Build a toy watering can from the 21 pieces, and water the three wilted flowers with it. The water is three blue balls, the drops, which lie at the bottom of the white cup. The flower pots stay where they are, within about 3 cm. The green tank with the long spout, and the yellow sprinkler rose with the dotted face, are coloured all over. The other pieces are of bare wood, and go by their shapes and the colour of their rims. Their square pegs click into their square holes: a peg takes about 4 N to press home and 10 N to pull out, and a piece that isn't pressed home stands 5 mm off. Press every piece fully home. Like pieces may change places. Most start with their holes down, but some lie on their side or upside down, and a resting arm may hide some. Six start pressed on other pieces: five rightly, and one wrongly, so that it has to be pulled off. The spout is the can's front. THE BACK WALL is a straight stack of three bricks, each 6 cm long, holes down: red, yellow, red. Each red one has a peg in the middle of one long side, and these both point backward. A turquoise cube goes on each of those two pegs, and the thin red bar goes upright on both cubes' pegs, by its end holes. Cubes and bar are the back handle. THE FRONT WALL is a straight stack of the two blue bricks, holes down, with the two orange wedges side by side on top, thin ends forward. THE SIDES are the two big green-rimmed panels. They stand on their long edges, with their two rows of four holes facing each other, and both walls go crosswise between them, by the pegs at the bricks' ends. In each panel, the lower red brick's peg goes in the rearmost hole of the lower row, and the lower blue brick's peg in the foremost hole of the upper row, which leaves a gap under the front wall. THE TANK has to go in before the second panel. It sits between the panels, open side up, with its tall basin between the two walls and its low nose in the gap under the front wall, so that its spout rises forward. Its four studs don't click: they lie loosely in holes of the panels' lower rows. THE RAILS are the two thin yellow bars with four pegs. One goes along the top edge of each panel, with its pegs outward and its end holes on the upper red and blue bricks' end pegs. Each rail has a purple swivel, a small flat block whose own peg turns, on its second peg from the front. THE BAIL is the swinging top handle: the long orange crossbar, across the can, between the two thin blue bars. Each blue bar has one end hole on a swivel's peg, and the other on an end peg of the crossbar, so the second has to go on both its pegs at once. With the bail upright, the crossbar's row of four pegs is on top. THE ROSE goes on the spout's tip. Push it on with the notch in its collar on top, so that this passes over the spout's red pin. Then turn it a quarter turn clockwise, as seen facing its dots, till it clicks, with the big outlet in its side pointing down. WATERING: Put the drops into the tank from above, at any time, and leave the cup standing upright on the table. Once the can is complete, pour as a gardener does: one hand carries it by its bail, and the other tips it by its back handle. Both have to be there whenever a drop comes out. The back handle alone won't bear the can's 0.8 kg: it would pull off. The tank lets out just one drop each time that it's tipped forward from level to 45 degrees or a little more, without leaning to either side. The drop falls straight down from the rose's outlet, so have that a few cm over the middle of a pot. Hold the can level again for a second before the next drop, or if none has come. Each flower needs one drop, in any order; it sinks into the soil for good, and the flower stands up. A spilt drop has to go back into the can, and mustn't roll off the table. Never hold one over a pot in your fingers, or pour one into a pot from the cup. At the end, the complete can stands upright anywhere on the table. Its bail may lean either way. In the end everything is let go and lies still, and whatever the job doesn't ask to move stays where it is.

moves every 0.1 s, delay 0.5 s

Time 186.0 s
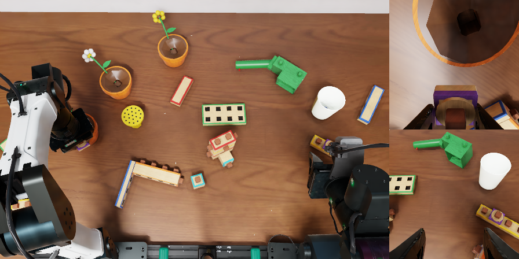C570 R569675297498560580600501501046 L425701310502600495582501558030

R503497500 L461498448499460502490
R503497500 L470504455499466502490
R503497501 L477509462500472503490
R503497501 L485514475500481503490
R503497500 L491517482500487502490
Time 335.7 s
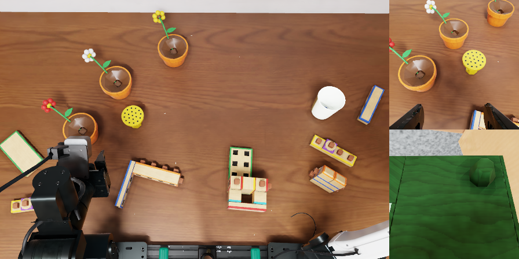C570 R670672263544564437589475538063 L445672296500556583600501500047

R454546527499496512490
R456543521499497510490
R464537512499499508490
R472533507498500506490
R481527502498500504490
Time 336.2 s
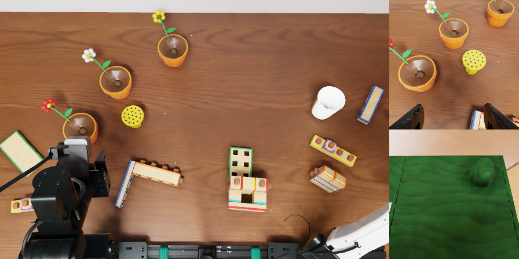C570 R656694282539573444588489547063 L445672296500556583600501500047

R485523499498500502490
R488517497
R490514496497499501490
R491512496497499501490
R491510496497499502490
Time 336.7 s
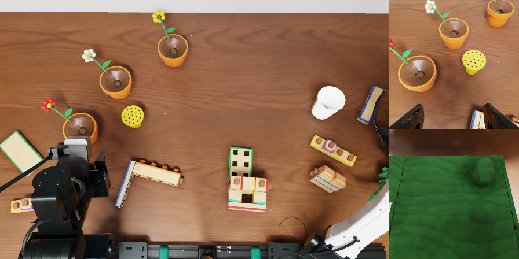C570 R644711291533577446587498550063 L445672296500556583600501500047

R491508497497499501490
R491509496497499501490
R491509496497499502490
R490509495497499502490
R490509495497500502490
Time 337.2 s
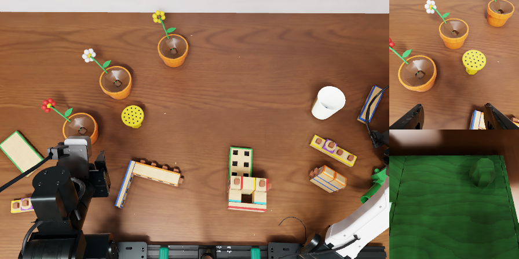C570 R643716291533577446587498550063 L445672296500556583600501500047

R491508495497500502490
R491509495497500503490
R491509495497500503490
R491509495497500502490
R491509495497500503490
R491509495497500503490
R491509495497500503490
R491509495497500502490
R491509495497500502490
R491508494497500503490
R491508494497500503490
R496504497499500501490
R501499500501500500490
hold
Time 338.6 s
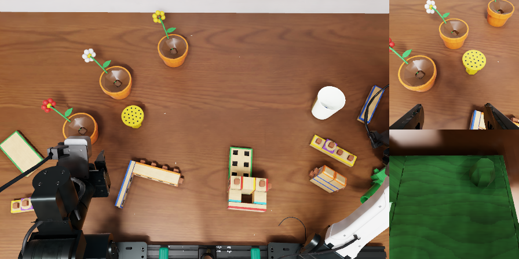C570 R643716291534577446586498551063 L445672296500556583600501500047

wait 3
R499499501500500500520
R499500501500500500520
R499499501501500500516
hold
hold
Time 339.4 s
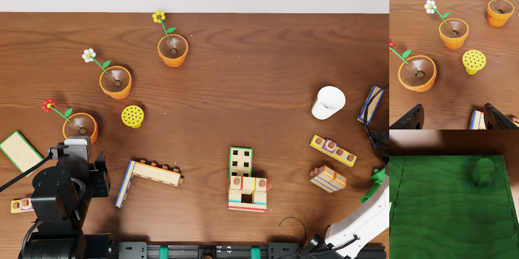C570 R643716291534577446586498551063 L445672296500556583600501500047

R498499499
R499497501
R499494503501501499500
R498492505
R497490506501501500500
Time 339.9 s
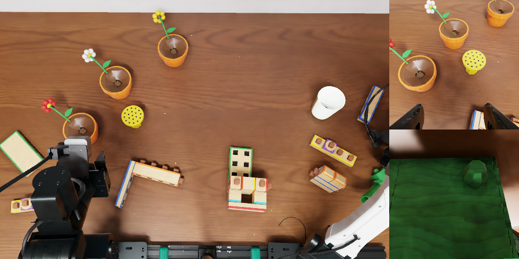C570 R644716292535577447586497551082 L445672296500556583600501500047

R495486509502502500500
R493484512
R491483513504505499500
R490482512506509499500
R491485505510518499500
R492489499513526498500
R492492492515536498500
R493493487517543498500
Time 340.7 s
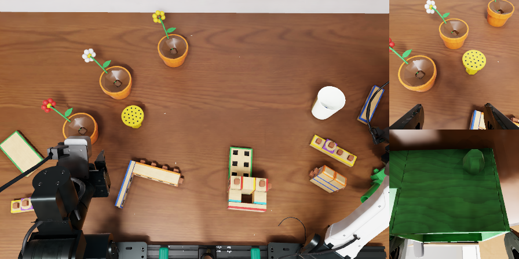C570 R642712293532578446587498549082 L445672296500556583600501500047

R493492487518549497500
R491491488518551497500
R490486491517553497460
R489483493516554498460
R489482496514555499466
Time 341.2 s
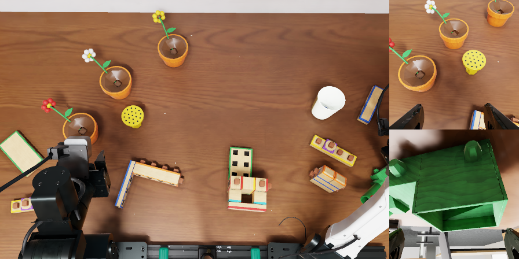C570 R639710292518583447597495524082 L445672296500556583600501500047

R490482498513556500483
R492483501512557501492
R493483503511557502500
R493485504509557505500
R492487504508557507500
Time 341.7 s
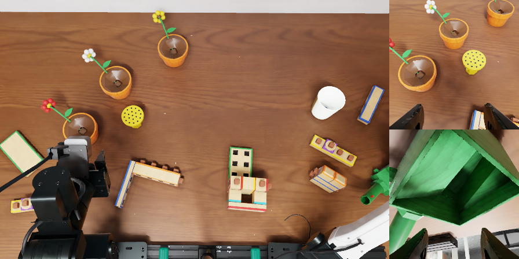C570 R635711284488590459592495460038 L445672296500556583600501500047

R493489504507557509500
R495490504506557511500
R498489506506556513500
R499488506506555514500
R502486506506554516500
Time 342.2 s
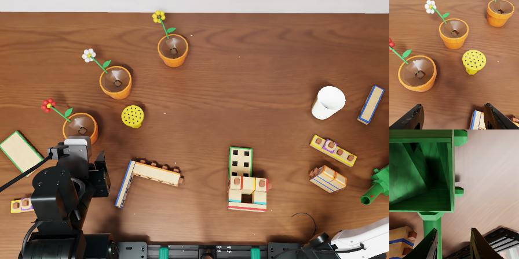C570 R633709282465593487544504410026 L445672296500556583600501500047

R503483506507553518500
R505483506507550518500
R505483507507547519500
R503484509506538517500
R502485509506531515500
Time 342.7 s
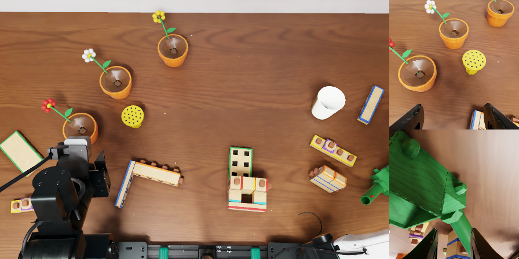C570 R632710282454586521474509404026 L445672296500556583600501500047

R499487510505522510500
R498488509504516507500
R497488507503510504500
R498489505503506502500
R498489504502504500500
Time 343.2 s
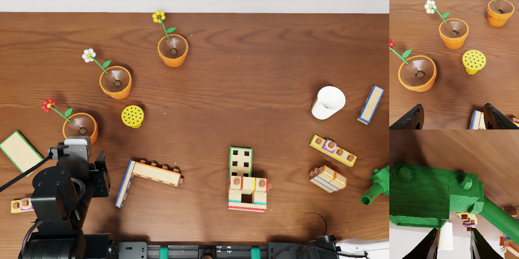C570 R635709283458575551424502435026 L445672296500556583600501500047

R498489503502503499500
R498489502
R498489502
R498489502
R498489502
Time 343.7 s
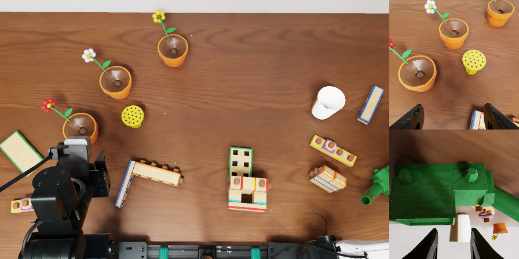C570 R635709286460571559415497447026 L445672296500556583600501500047

R498489502
R498489502
R498489502
R499491502
R499495501
R499498500
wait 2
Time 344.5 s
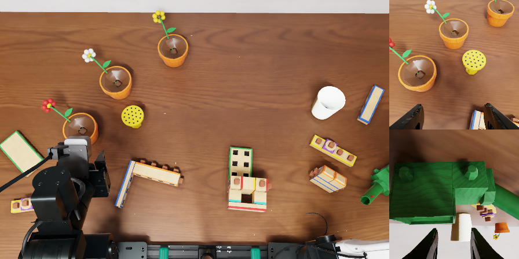C570 R635708286461570560415497448026 L445672296500556583600501500047

R498501501
R497502502
R495506505501500499500
R495508508
R492510511
R490511515
R489512516
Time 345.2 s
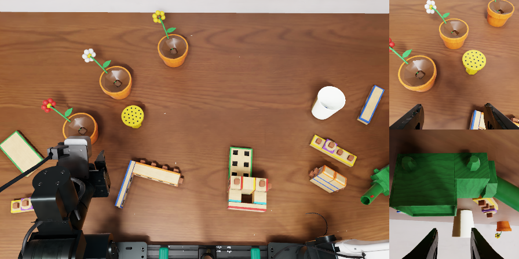C570 R635706287462570561414498449026 L445672296500556583600501500047

R490511515
R492509513
R493508511
R494506509
R495506507
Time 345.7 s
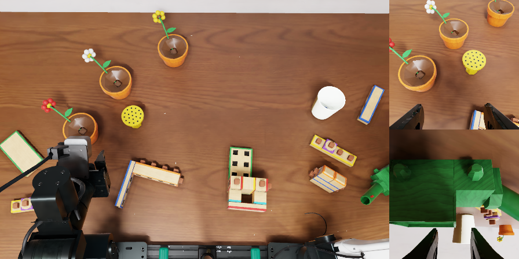C570 R633710289465570562414501450026 L445672296500556583600501500047

R496506505
R497505504
R497505502
R497505502
R497505502
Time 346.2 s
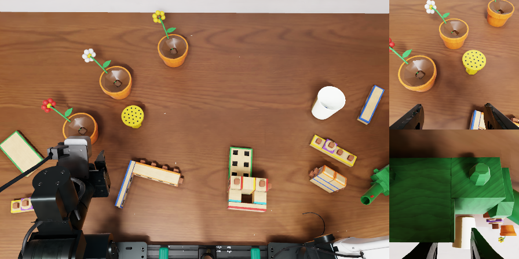C570 R630713293464569563413500450026 L445672296500556583600501500047

R497505502
R497505501
R497504501
R498504500
R499504500
R499504500
R499504500
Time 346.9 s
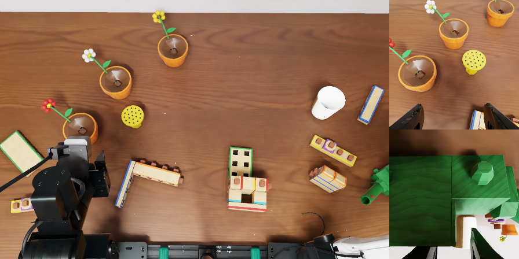C570 R630714294464569563413500451026 L445672296500556583600501500047

R499504500
R499503500
R499503499
R500503499
R500502499
R500503499
R500503499
R500503499
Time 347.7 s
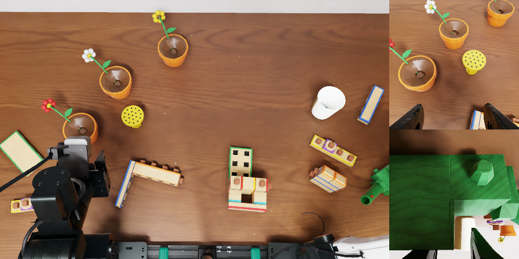C570 R629714295463569562414500450026 L445672296500556583600501500047

R500503499
R500503499
R500502499
R500502499
R500502499
R500502499
R500502499
R500502499499500499474
R500502500500500499474
R499501499500500501494
R498501499
R499502499
R499502499
R499502499
R499502499
R499502499
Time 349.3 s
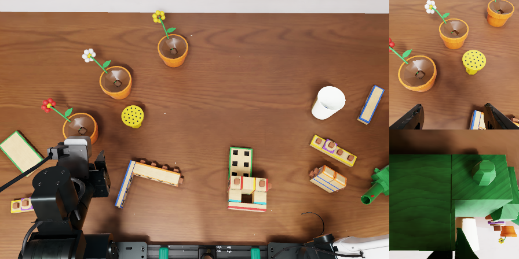C570 R630714295464569563414501450003 L445672296500556583600501500047

R499502499
R499502499
R499502499
R499502499
R499502499
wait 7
R504493501500500498498 L503501502499501498500
R508486502501500496498 L506502505498502496500
R510476502501500496498 L515505510495503489500
R511467503501500495498 L524508516492504483500
R513449505502501494498 L538511521487504474500
R515433508505501493498 L548512524483504467500
R513419510507499490498 L556516523478503463500
R511413512509497487498 L561519520474501460500
R500420517511491484498 L565521515470499460500
R491428521513485481498 L566522512468498461500
R478445528516474478498 L565524506464496463500
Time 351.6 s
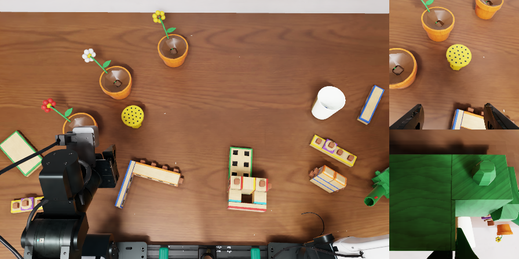C570 R629709293460571558414494448003 L452676301512564576599486497047

R470457532520467476498 L564525501461495465500
R462470535523459473498 L563525496458494468500
R457476535526454472498 L562526492456494471500
R453479533529451472498 L557526487456493475500
R452481530531450472498 L552525485457493478500
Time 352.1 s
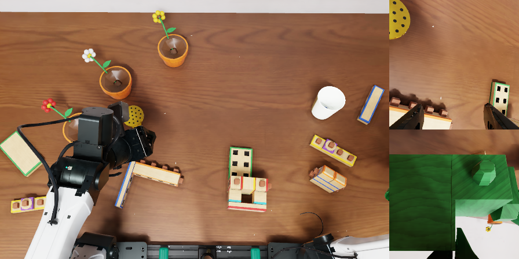C570 R627685297459572556423506436003 L477689310547576544581443513047

R451480527533450473498 L541519485463494483500
R449478525535449473498 L533514486468495487500
R448477522537448475498 L523505490477496490500
R447477519538448477498 L517501493484497492500
R447478515539448479498 L511498496490498494500
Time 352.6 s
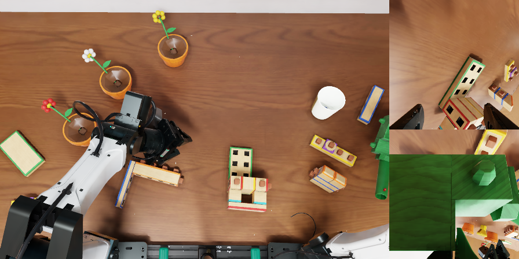C570 R609685308448573544478539410003 L498703309569572508560438551047

R446478513540448480498 L509497497494499495500
R445478510541448482498 L507498498496500496500
R444478507541447484498 L506499498496501497500
R444479502542447486498 L505499498496501498500
R445479500543447488498 L505499498496501498500
